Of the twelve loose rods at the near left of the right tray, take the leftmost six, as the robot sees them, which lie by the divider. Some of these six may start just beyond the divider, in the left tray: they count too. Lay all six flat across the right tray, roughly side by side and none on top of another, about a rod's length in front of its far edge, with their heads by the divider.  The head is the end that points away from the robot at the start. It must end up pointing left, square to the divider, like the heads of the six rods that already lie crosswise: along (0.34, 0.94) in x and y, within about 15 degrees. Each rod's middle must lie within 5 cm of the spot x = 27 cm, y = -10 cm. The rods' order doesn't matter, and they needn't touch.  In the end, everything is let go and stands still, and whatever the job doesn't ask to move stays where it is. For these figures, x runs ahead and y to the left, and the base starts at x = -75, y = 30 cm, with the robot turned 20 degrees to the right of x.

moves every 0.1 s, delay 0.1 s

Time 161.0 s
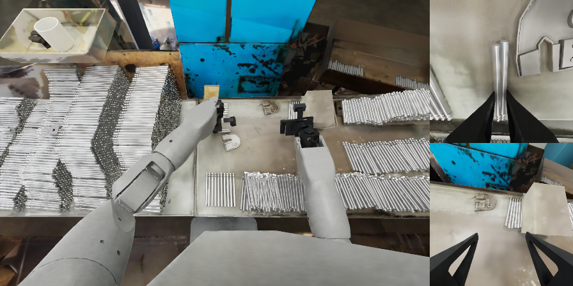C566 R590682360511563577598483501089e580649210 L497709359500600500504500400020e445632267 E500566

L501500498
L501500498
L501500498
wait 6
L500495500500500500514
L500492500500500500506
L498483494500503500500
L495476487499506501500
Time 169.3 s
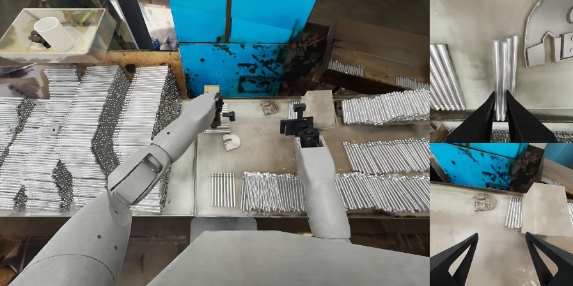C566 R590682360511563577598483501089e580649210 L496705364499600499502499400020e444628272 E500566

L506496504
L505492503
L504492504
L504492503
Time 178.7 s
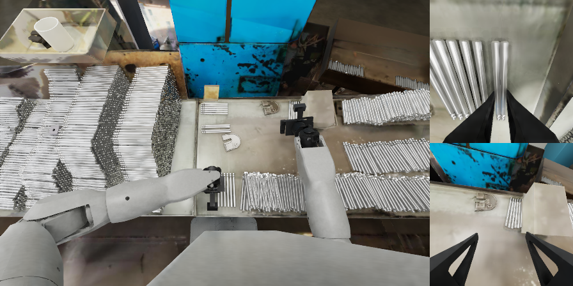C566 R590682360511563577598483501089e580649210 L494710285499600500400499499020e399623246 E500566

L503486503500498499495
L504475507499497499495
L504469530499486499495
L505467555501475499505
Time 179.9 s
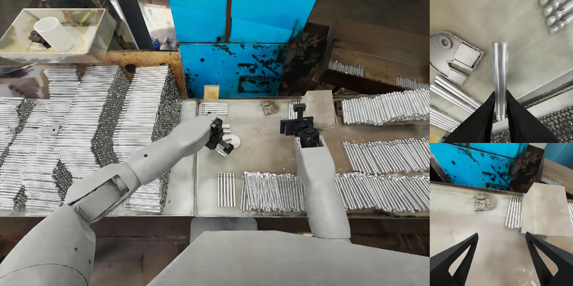C566 R590682360511563577598483501089e580649210 L494700341499600499450498414020e423627263 E500566

L512496568501467499500
L512497568501468498500
L512499556501474498500
L510500544500480499500
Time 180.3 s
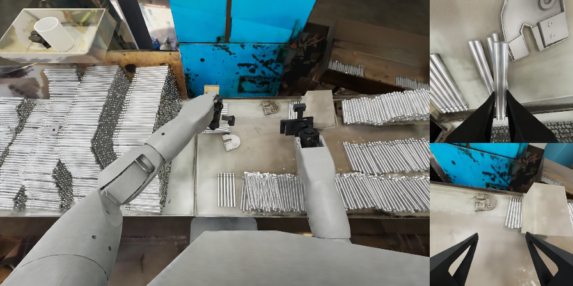C566 R590682360511563577598483501089e580649210 L494702366499600500492500400020e440626273 E500566

L509503526499488499500
L509505516500493498500
L508501507500497498500
L505496504
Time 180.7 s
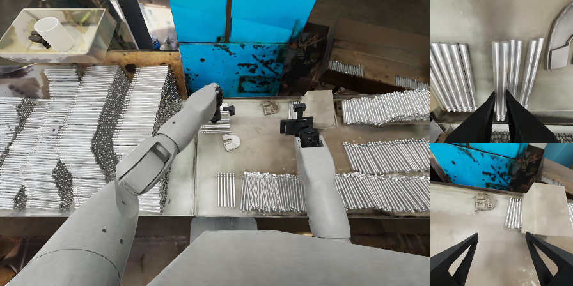C566 R590682360511563577598483501089e580649210 L495706372499600499504499400020e450624278 E500566

L504493503
L505492504
L505492504
L504493503
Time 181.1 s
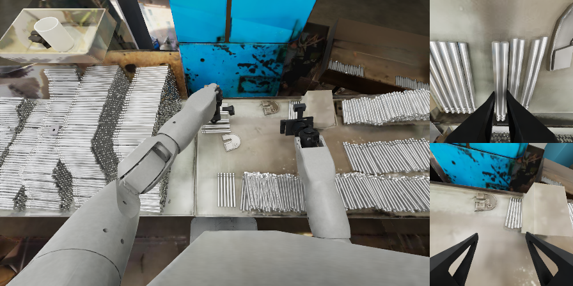C566 R590682360511563577598483501089e580649210 L496705373500600499504499400020e450624279 E500566

L503496501
L502498500
hold
hold
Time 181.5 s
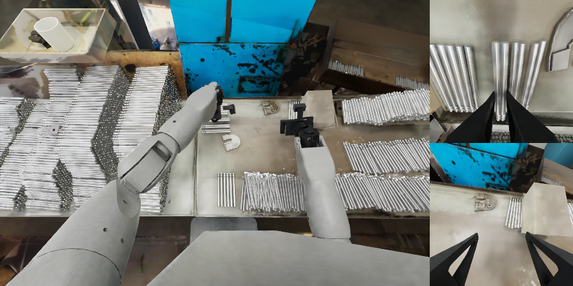C566 R590682360511563577598483501089e580649210 L497704373500600499504499400020e451623279 E500566

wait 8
L500502501
L499505502
L501508501
L501510501
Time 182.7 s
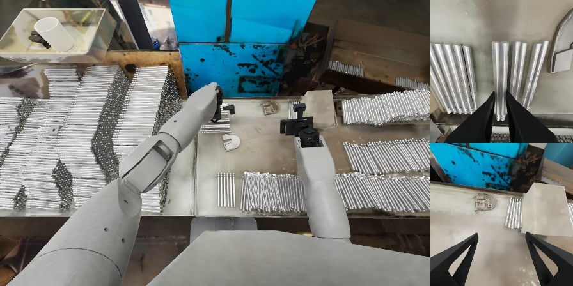C566 R590682360511563577598483501089e580649210 L496707374500600499505499400020e452623279 E500566

L501508500
L502505500
L502501497
L501500493
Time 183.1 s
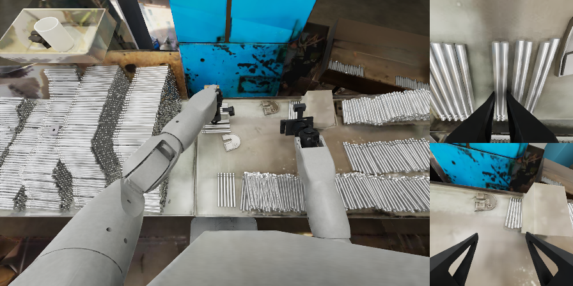C566 R590682360511563577598483501089e580649210 L496709373500600499505499400020e453623279 E500566

L500500491
L499501491
L494503493
L495503495
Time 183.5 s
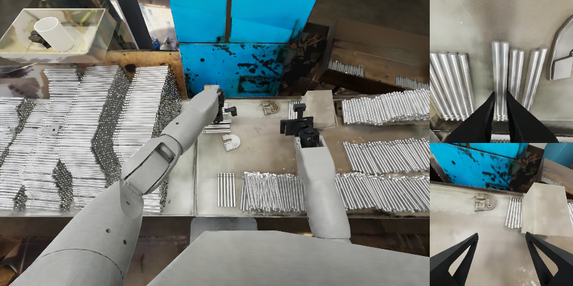C566 R590682360511563577598483501089e580649210 L498708372502600500504500400020e452624278 E500566

L496502497
L497502497
L497502497
L497502497
L498501498
L498501498
L498501498
L498500499
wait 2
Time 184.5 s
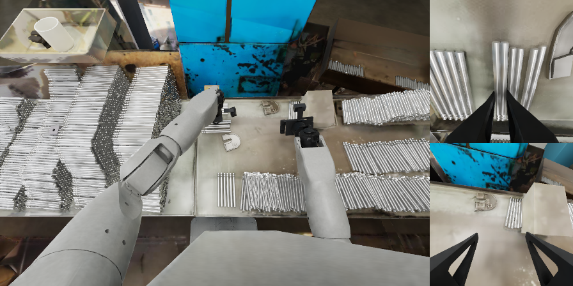C566 R590682360511563577598483501089e580649210 L498708372502600500504500400020e452625278 E500566

hold
L500496499500500500514
L500493499500500500506
L499487499
L500481501
